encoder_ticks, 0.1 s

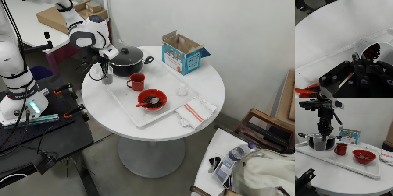R joints -3 4 2 -158 12 163 9, 397 -6 141, 2 9 -100, 36 93 9, 4. Camera 105 -928 855, 38 62 -69, 85 -52 0
2010,2091,2065,253,2182,3899,2147,4

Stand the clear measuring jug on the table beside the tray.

2041,2044,2098,200,2193,3916,2180,0
